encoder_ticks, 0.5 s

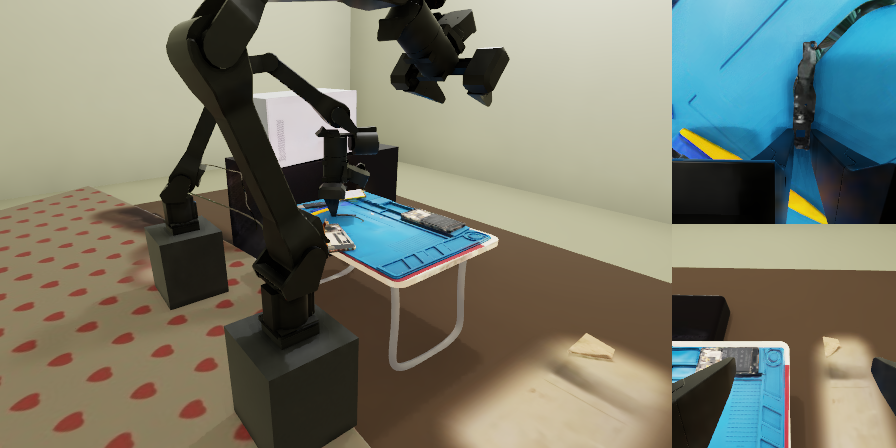R joints 1 68 74 -43 0 0, 352 -243 305, 79 2 -61, 3 -100 0, 86. L joints -24 118 81 -54 0 18, 338 103 15, -2 1 -100, -66 -75 0, 8. Camera -229 -674 346, 56 75 -36, 80 -60 0
2056,2827,2892,1558,2043,2043,86,1779,3390,2967,1434,2045,2247,8

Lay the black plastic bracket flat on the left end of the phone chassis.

2056,2827,2892,1558,2043,2043,86,1774,3369,3008,1367,2047,2245,0
